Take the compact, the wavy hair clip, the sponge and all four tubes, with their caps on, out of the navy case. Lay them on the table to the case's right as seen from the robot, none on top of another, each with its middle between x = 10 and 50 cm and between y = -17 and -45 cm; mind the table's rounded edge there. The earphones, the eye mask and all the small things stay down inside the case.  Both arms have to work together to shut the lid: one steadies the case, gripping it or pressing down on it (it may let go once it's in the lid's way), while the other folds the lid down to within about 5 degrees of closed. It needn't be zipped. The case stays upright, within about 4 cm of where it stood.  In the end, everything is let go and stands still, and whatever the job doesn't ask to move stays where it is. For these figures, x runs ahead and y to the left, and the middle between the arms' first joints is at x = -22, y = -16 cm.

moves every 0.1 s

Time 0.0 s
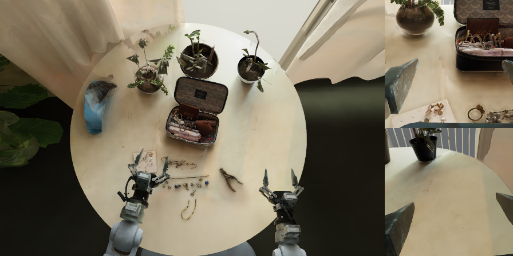C579 R580816277497526597600498503089e580791115 L471817293525530592596502473089e427790136

R491500504498497500500 L500500500500500500460
R483499509496495500500 L500500500500500500460
R474494515495492499500 L500500500500500500460
R468493518494490499500e530514530 L500500500500500500460e489497504
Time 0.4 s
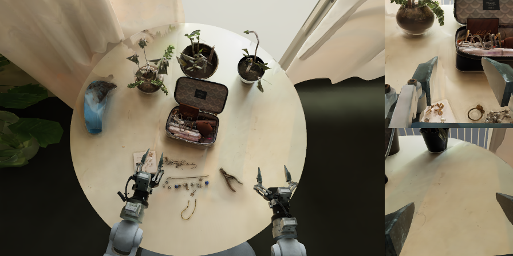C579 R574817280491533594600498510089e582793119 L471817293525530592596502473049e427790136

R470491519495491499500e530513533 L500500500500500500460e487496504
R469491519495490498500 L502500499500501500464
R467492519494490499500 L501500500500500500479
R467491520495490499500 L499500500500500500494
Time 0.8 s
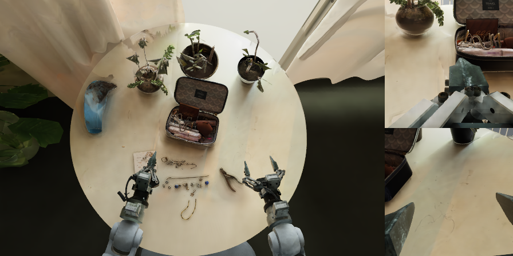C579 R559816287478544587597499525089e595798137 L471817293525530592596502473000e424789137

R467491520495490498500e577487566
R467493520494490498500e606465584
R470499518493487493500e594455592
R471497520494487492500 Le493498503
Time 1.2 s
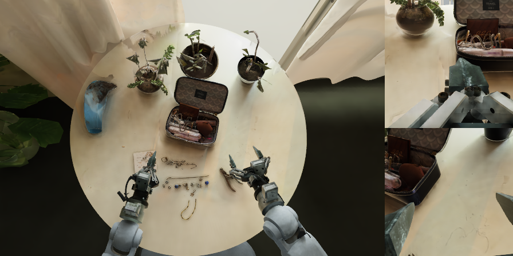C579 R545815294467553578592502539089e622789166 L470817293525530592596502473000e423789137

R471495521494489494500 Le493498503
R470493521495490495500e525460579
R471493522496490494500
R471494522496489494500
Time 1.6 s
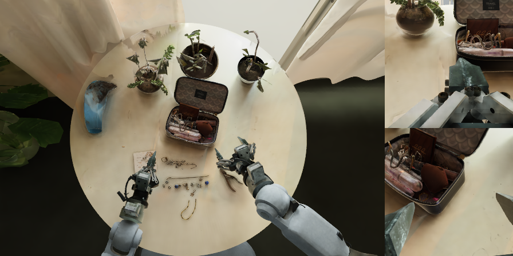C579 R532814301459562567586501552089e631774196 L470817293525530592596502473000e422788137

R470494522495490495500e501454568
R471494522495490494500e495450567
R472492523496490493500
R471493522496490494500
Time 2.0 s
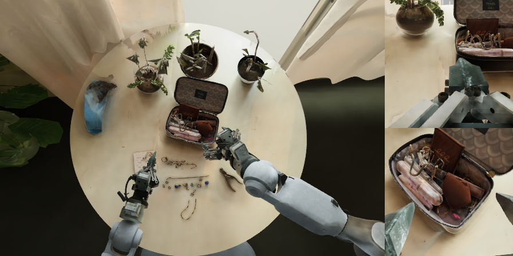C579 R519813308454571554577502563089e628757220 L470817293525530592596502473000e422788137

R470494522496490494500
R472496521496491494500e473446549
R476495520497492494500e473450540
R485496516498494495500
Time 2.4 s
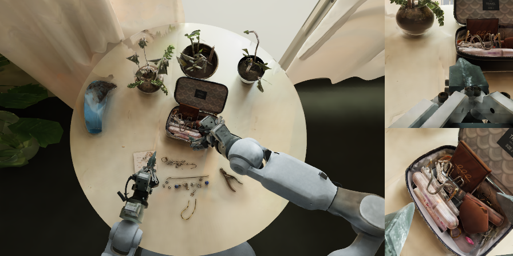C579 R507811315453577543569501573089e618739238 L470817293525530592596502473000e422788137

R487497513498495496500
R488499510498496497500e481474517
R489497509499497497500
R493498508499497497500
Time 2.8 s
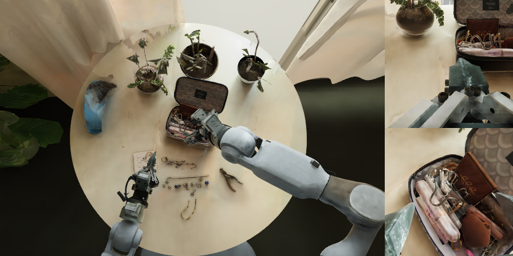C579 R502811318454580538564501577089e611731244 L470817293525530592596502473000e422788137

R493499505499497499500e486478510
R494499506499498499500e487476509
R496499506500498497500
R495498506
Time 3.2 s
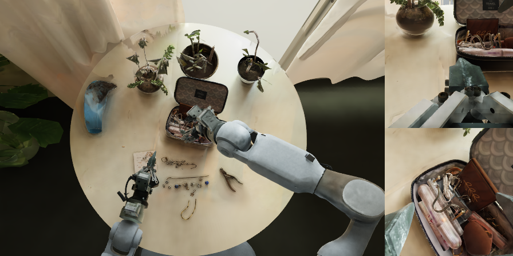C579 R500811320454581535562501578089e607724247 L470817293525530592596502473000e422788137

R494499504499498499500e486479507
R496500502e489480505
R502498505
R501499502
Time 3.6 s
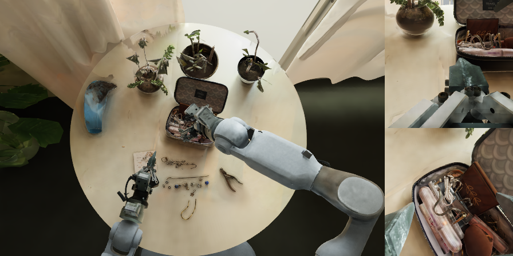C579 R498811321454582534561501579089e603719249 L470817293525530592596502473000e422788137

hold
hold
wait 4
R494508499500501500460
R487515499500501500460
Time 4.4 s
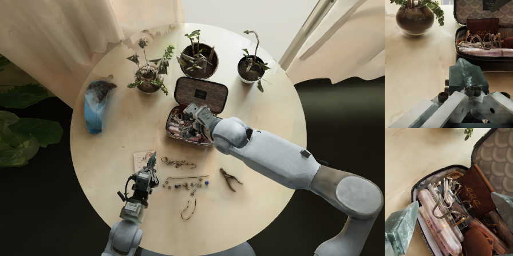C579 R497812321454582535562501579071e602719250 L470817293525530592596502473000e422788137

R484522496499500500460e481498509
R488522497499500500460e480494508
R494519500501500498470
R495514500501501499482
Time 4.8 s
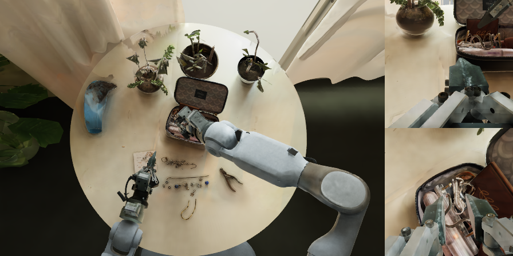C579 R492818321454582535562501579026e596719252 L470817293525530592596502473000e422788137

R494513498500501500494
R497510498e490493503
R499508499e490490503
R502507501
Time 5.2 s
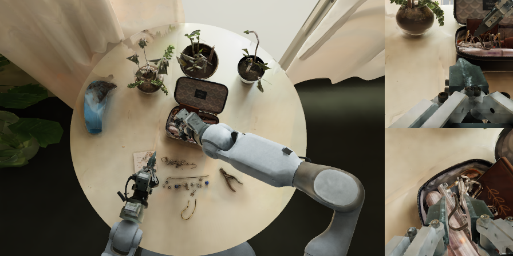C579 R491823320455582535562501578021e593719253 L470817293525530592596502473000e422788137

R501508501
R500508500
R500509499
R500507499
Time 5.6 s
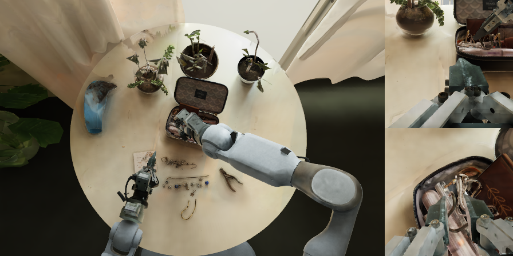C579 R491825320455582535563501578021e592719254 L470817293525530592596502473000e422788137

R500504499e496497501
R500502499e496496501
hold
hold
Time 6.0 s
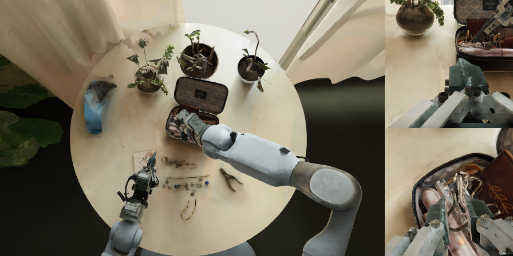C579 R491826320455582535563501578021e591719254 L470817293525530592596502473000e422788137

hold
R500500500500500500480
R500500500500500500480
R499500500500500500488
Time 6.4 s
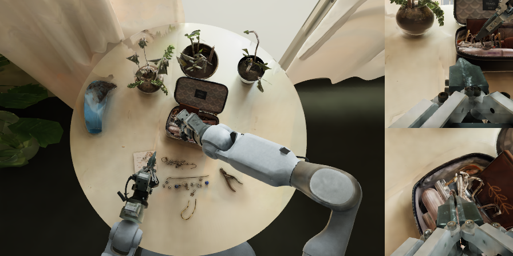C579 R491826320455582535563501578005e591719254 L470817293525530592596502473000e422788137

hold
hold
R500500500500500500496
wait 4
R500491501
R501482502
R500472503
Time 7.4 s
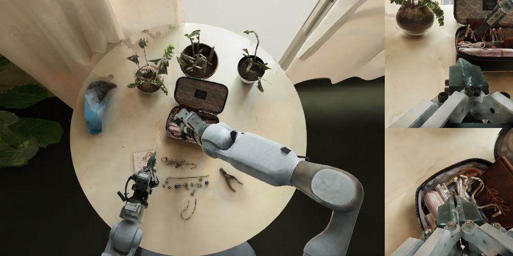C579 R491822320455582535563501578005e592716253 L470817293525530592596502473000e422788137

R501469503
R514470498501498500495
R529473494502497499496
R538486492502497498496e525475484
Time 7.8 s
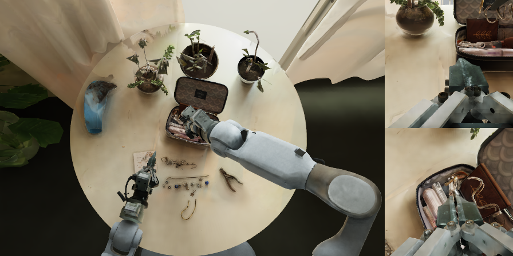C579 R498811319454582535560500580005e598709250 L470817293525530592596502473000e422788137

R537496489502497498496e522478484
R539502488502497497496
R525501492
R523500493501498499496
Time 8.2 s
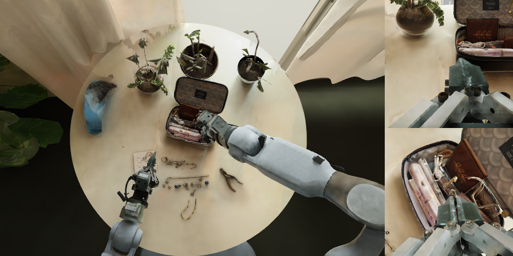C579 R509811316455582535558496581005e606703245 L470817293525530592596502473000e422788137

R528500490501497499496e517487485
R538501489501498499495e521486481
R525501493
R525501492501498499496
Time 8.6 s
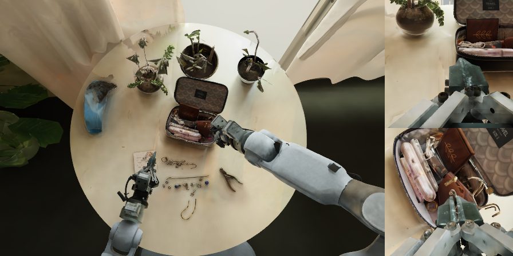C579 R520811313454582535554494584005e613699238 L470817293525530592596502473000e422788137

R529500489502497499496
R538501489502498498496
R523501492
R523500493501498500496
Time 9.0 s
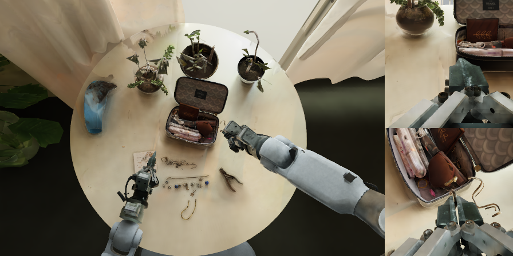C579 R531811309454582536550491586005e620698232 L470817293525530592596502473000e422788137

R529500490502497499496
R539502489502498498496
R522500492
R523500493501499500496
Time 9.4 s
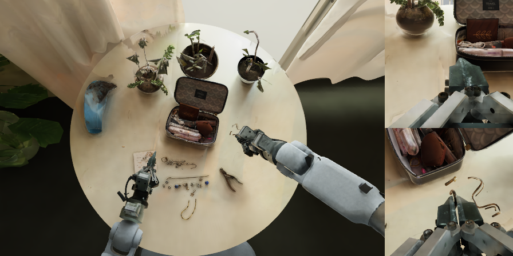C579 R542811306454581536547488587005e627697225 L470817293525530592596502473000e422788137

R529499490502497500496
R538502488501498499496
R523501492e516506481
R522500493501499500496e517508479
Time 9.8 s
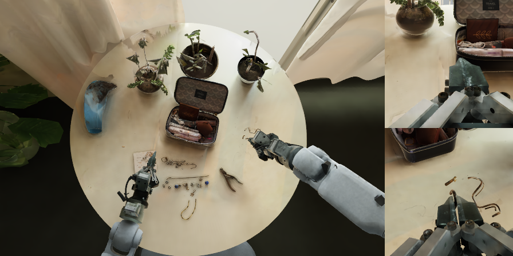C579 R553811303455581536544485588005e633697217 L470817293525530592596502473000e422788137

R527500490502497500496
R536502488502498499496
R523501493
R520509494501499500496
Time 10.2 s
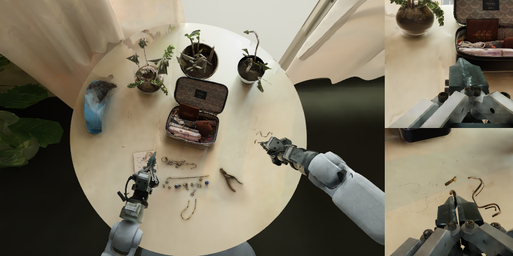C579 R564812299453580537540482590005e639700208 L470817293525530592596502473000e422788137

R524516492502498500496
R531522490501499499496e513517482
R519515492e509513488
R507515497
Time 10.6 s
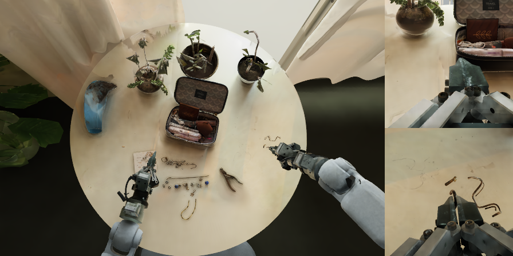C579 R572818297453580537538480590005e642704204 L470817293525530592596502473000e422788137

R502518500
R504523497
R503520497
R503516498
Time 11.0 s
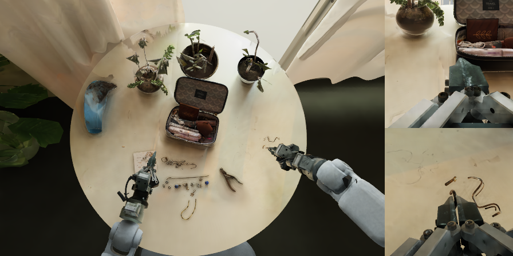C579 R573824297453580537538480590005e642706206 L470817293525530592596502473000e422788137

R502512498
R502510499
R501509498e501508501
R501509499e501508501
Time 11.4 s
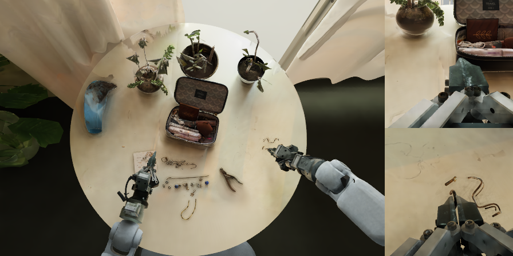C579 R573828296453580537538481590005e641708207 L470817293525530592596502473000e422788137

R500509499
R501509499
R500505499
R500502500
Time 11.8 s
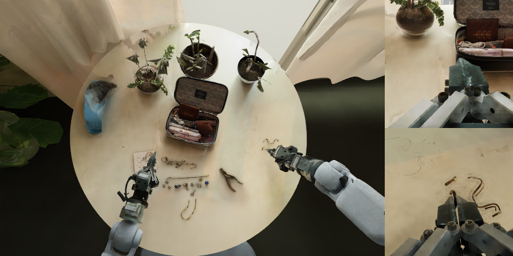C579 R574831296453580537538481590005e641710208 L470817293525530592596502473000e422788137

hold
hold
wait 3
R500500500500500500540
R500500500500500500540
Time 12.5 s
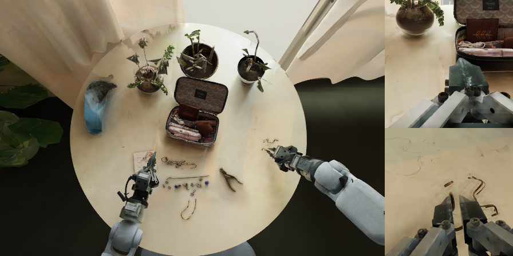C579 R574831296453580537538481590020e641710208 L470817293525530592596502473000e422788137

R500500500500500500540
R500500500500500500528
R500500500500500500515
R500500500500500500507
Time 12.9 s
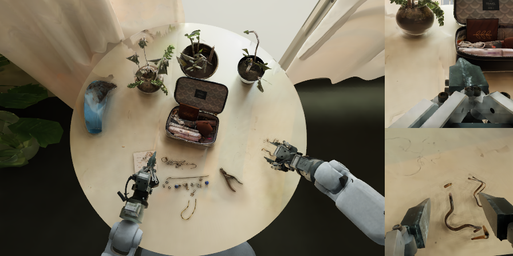C579 R574831296453580537538481590055e641710208 L470817293525530592596502473000e422788137

hold
hold
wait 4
R500490500
R499480500
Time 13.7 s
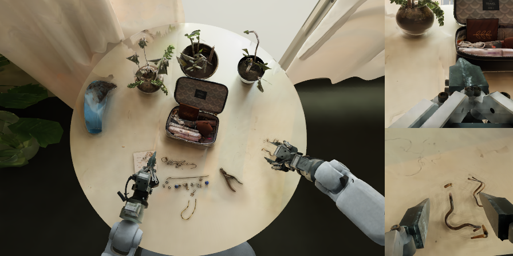C579 R574829296453581537538481590057e641709208 L470817293525530592596502473000e422788137

R488467505501499499500
R476459508501498498500
R465469510501497497500
R463484511501497496500e488497521
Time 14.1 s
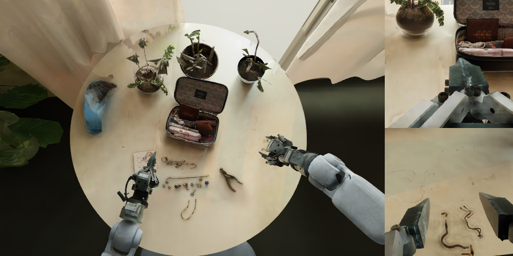C579 R565817300456582537536478591057e639704209 L470817293525530592596502473000e422788137

R462494509501496496500e487501525
R473497505500497498500
R474500504500498497500
R471501507500498496500
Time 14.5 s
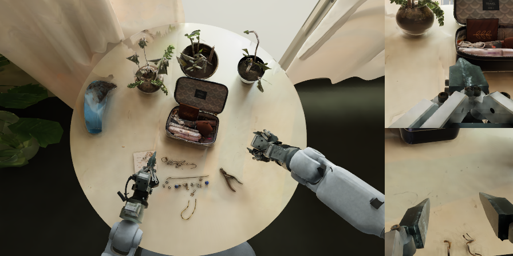C579 R555816303459584536533476591057e635704217 L470817293525530592596502473000e422788137

R462500508500497496500
R476500506500498498500
R475501505500498498500
R472502509500498496500
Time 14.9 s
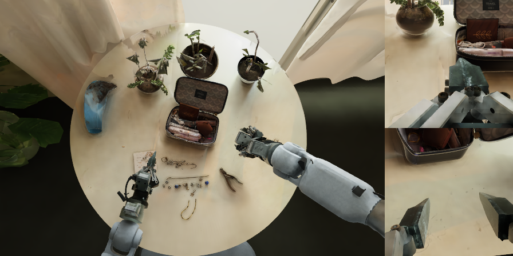C579 R542816306463586535529474592057e626703228 L470817293525530592596502473000e422788137

R462500509501496495500
R476499507501498497500
R476500506500498498500
R474502509500499496500e467488522
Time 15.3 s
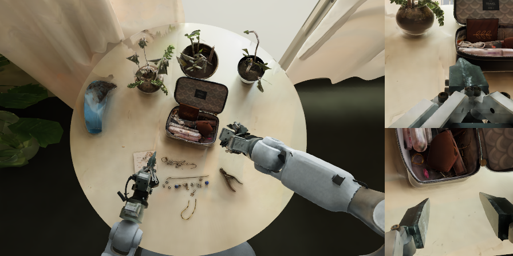C579 R531816309466587535525473593057e617702236 L470817293525530592596502473000e422788137

R468500508501498496500e462485523
R477499507502497496500
R485503507501498497500
R488507505e478493510
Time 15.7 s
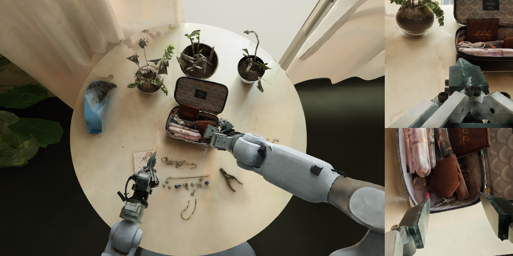C579 R521817312468588535521470593057e605699243 L470817293525530592596502473000e422788137

R490508503e478492509
R495506503500499498500
R496503504
R495503502501500499500
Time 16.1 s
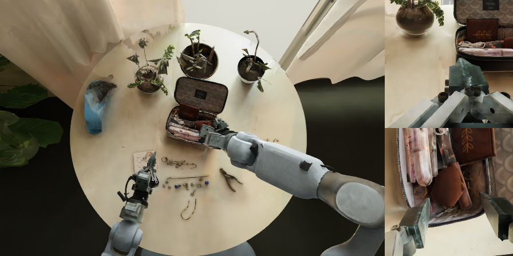C579 R518819313469588535520469593057e599697246 L470817293525530592596502473000e422788137

R495505501e487496505
R494505500499499499500e485495505
R497503502
R499501503
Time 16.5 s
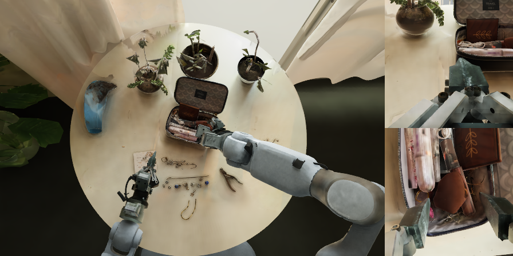C579 R515821314469589535519470593057e595697248 L470817293525530592596502473000e422788137

hold
hold
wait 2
R500506504
R499511508500501499500
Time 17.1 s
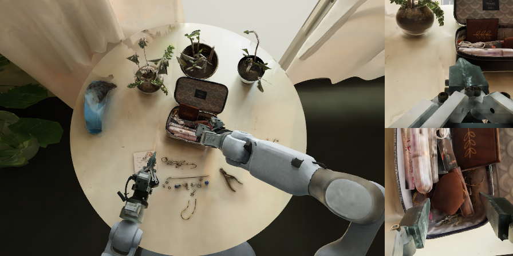C579 R515822315470589535519469593057e594697248 L470817293525530592596502473000e422788137

R499516507
R499516504
R500514502
R500511502
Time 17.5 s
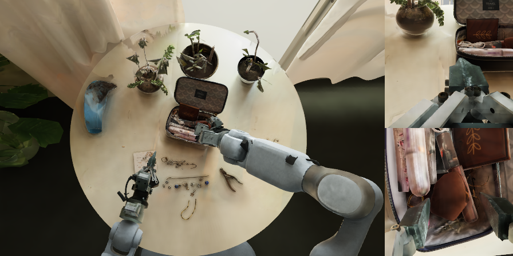C579 R515828317471589535519469593057e592701250 L470817293525530592596502473000e422788137

R500509502
R500506502
R500505501
R500506500
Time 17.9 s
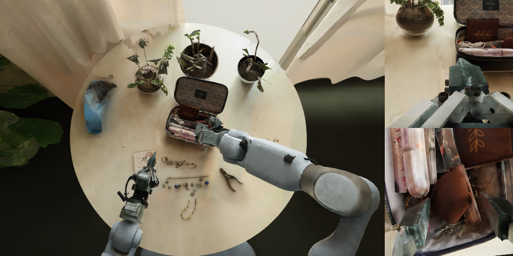C579 R515830317471589535519469593057e591703251 L470817293525530592596502473000e422788137

R500508500e504510501
R500507500e504510501
R500503500
hold
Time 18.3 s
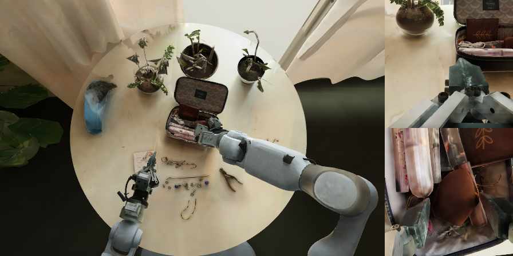C579 R515833317471589535519470593057e592706252 L470817293525530592596502473000e422788137

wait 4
R500500500500501500494
R500500500500501500494
R499500499500500501488
R500500499500500500488
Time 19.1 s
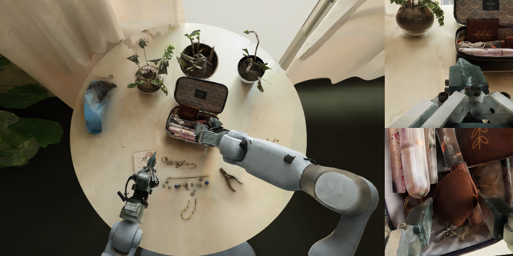C579 R515832318471589536520469593050e592706252 L470817293525530592596502473000e422788137

R500501499500500500488
R499501499500500500488
R499500499500500500488
R499500499500500500494
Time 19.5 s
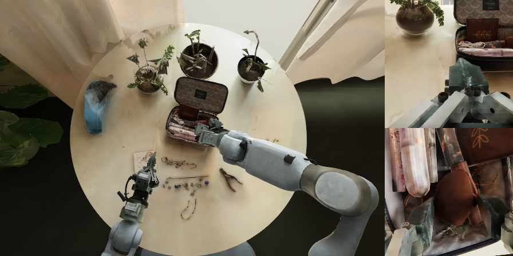C579 R515832317471589536520469593048e592706252 L470817293525530592596502473000e422788137

R499500499500500500494
R499500500500500500494
R500500500500500500504
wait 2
R501491500
R501482500
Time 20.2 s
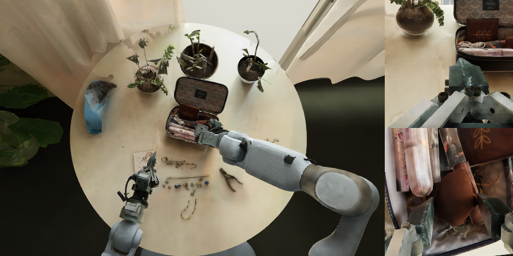C579 R515831317471589535520470593048e593705251 L470817293525530592596502473000e422788137

R502466503
R504455504
R517462506501499499500
R529475506501499498500
